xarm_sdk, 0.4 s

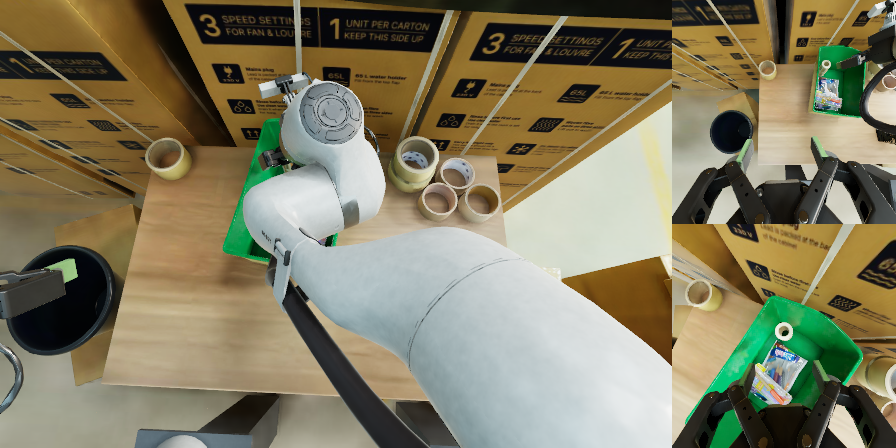R 636 99 189, 36 25 -90, 45 -89 -7, 86. L 350 366 400, 49 1 -87, 3 -100 0, 86. Camera 293 -1 796, 31 1 -95, 5 -100 0
right.set_servo_cartesian([636.0, 98.5, 188.7, -175.7, -25.5, 25.0])
right.set_gripper_position(850)
left.set_servo_cartesian([349.7, 365.6, 400.4, 179.9, -29.6, 1.9])
left.set_gripper_position(850)

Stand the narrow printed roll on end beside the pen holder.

right.set_servo_cartesian([656.9, 112.9, 181.5, -180.1, -29.8, 28.9])
